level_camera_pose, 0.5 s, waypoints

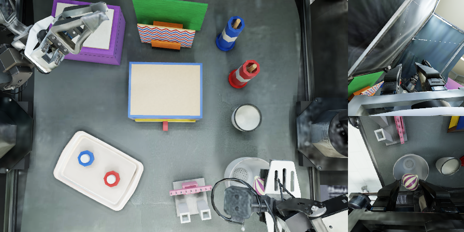R 219 550 -118, 1 100 0, 6 0 100, 47. L -110 386 204, 85 -35 40, 8 -67 -74, 40. Camera 700, 3 100 8, 100 -3 0
R555638220501600500506500600047 L472596301585465540508433426040

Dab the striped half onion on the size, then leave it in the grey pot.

R554653221500600499507501600030 L472596301585466540508433426040
